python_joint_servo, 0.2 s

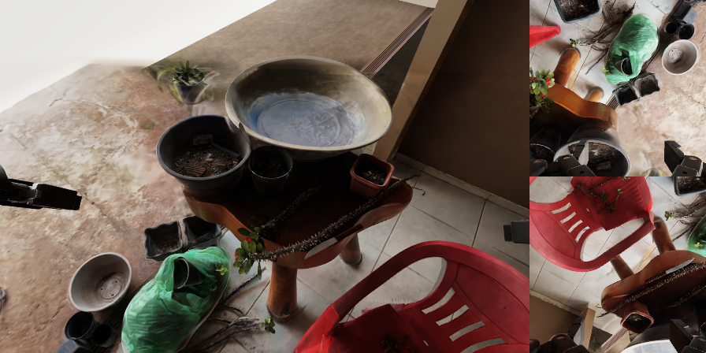R joints 46 -126 109 -95 -71 -42, 379 -370 430, 48 -1 -88, -2 100 -3, 88. L joints 70 -125 112 -102 -81 -17, 378 354 413, 45 1 -89, 0 100 1, 81. Camera 153 -3 788, 63 6 -77, 9 -100 0
right.servo_j([0.795, -2.193, 1.908, -1.666, -1.241, -0.737])
right.gripper.move(0.088)
left.servo_j([1.226, -2.189, 1.962, -1.788, -1.414, -0.300])
left.gripper.move(0.081)

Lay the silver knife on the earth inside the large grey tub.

left.servo_j([1.042, -2.104, 1.965, -1.790, -1.365, -0.366])
left.gripper.move(0.039)
